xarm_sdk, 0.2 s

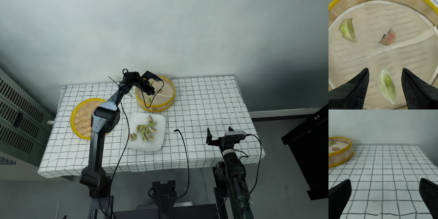R 179 -295 158, 96 -2 -27, -2 -100 1, 99. L 505 40 102, 32 -33 -89, -69 -72 2, 46. Camera -176 -9 916, 55 -3 -83, -8 -100 -2
right.set_servo_cartesian([179.2, -294.5, 157.9, 176.8, -74.3, 1.9])
right.set_gripper_position(850)
left.set_servo_cartesian([504.9, 40.1, 102.5, 178.6, -27.1, -43.0])
left.set_gripper_position(390)

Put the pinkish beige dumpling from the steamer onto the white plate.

left.set_servo_cartesian([523.9, 15.9, 99.7, 180.2, -33.8, -54.8])
left.set_gripper_position(377)
